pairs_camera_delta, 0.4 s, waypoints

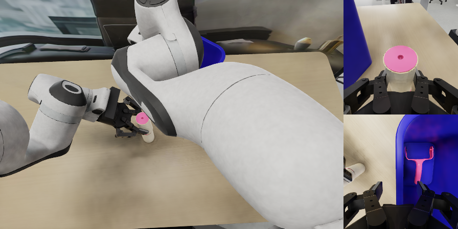R -15 -117 725, 5 30 95, 55 -81 23, 60. L -90 32 752, 80 32 50, -13 92 -38, 40. Camera 862, 0 -37 -93

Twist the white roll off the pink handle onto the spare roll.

R: position x=-1 y=-2 z=+0 grip=+1 | L: position x=+0 y=+3 z=+0 rotation rx=+0.3 ry=-0.8 rz=+0.9 grip=-40
